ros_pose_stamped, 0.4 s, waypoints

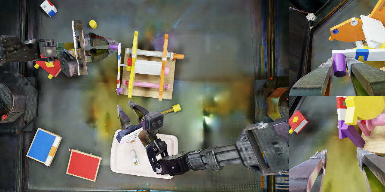R -5 64 77, 78 52 -34, 32 -80 -51, 36. L 166 93 162, 8 -98 -20, -78 6 -63, 14. Camera -6 -4 846, 4 1 -100, 1 -100 -1
right_pose: {position: {x: -0.0053, y: 0.0645, z: 0.0772}, orientation: {x: -0.817, y: -0.006, z: -0.481, w: 0.318}}
right_gripper: {position: 0.0358}
left_pose: {position: {x: 0.1661, y: 0.0929, z: 0.1620}, orientation: {x: 0.356, y: -0.687, z: 0.584, w: 0.245}}
left_gripper: {position: 0.0136}

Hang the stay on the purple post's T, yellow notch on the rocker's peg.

right_pose: {position: {x: -0.0053, y: 0.0645, z: 0.0771}, orientation: {x: -0.817, y: -0.006, z: -0.481, w: 0.318}}
right_gripper: {position: 0.0365}
left_pose: {position: {x: 0.1997, y: 0.0918, z: 0.1004}, orientation: {x: 0.477, y: -0.632, z: 0.478, w: 0.381}}
left_gripper: {position: 0.0000}
